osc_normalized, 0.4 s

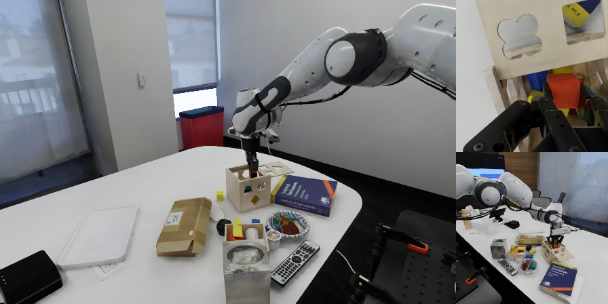R 708 -277 128, -2 -7 -100, -72 69 -3, 30. Camera 158 544 616, 59 -72 -37, -78 -63 -3

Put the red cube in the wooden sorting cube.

[-0.002, -0.010, -0.048, -0.012, 0.010, -0.027, 1.00]
